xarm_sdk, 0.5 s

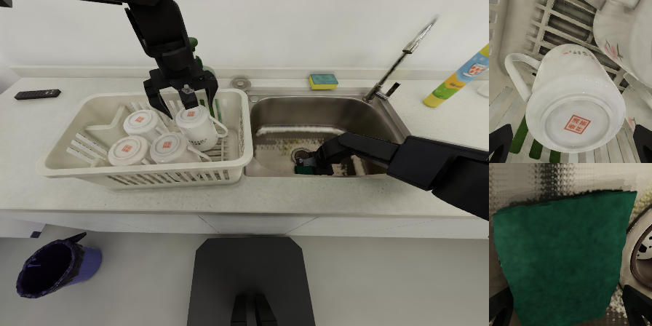R 528 -287 -204, 2 1 -100, 100 -3 2, 86. L 541 156 144, 0 0 -100, -42 91 -1, 100. Base. Camera 220 24 413, 51 -1 -86, -2 -100 0
right.set_servo_cartesian([527.8, -287.3, -203.6, 178.9, -0.5, 88.3])
right.set_gripper_position(729)
left.set_servo_cartesian([541.0, 156.2, 144.4, -179.7, 0.0, -155.3])
left.set_gripper_position(846)
base.move(0.0, 0.0, 0.0)

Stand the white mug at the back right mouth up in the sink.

right.set_servo_cartesian([505.8, -283.0, -183.3, 182.3, -0.5, 89.0])
right.set_gripper_position(750)
left.set_servo_cartesian([545.7, 161.3, 115.5, -179.4, 0.8, -154.8])
left.set_gripper_position(850)
base.move(0.1, 0.0, 0.1)
